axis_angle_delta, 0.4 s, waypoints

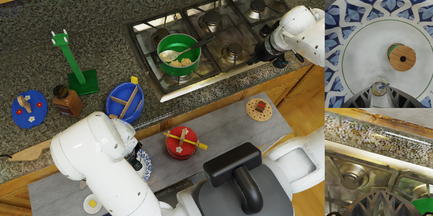R 404 -391 209, 37 -7 -93, -19 97 -15, 0. L 313 202 -71, 0 0 -100, -31 95 0, 15. Camera 1 194 977, 42 -20 -89, -43 -90 0

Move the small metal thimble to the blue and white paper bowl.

right position: 0.0 0.0 0.0; rotation: -0.90 0.41 0.12 0.1
left position: 0.1 -0.1 -2.0; rotation: 0.05 0.57 -0.82 0.1; gripper: 1.0
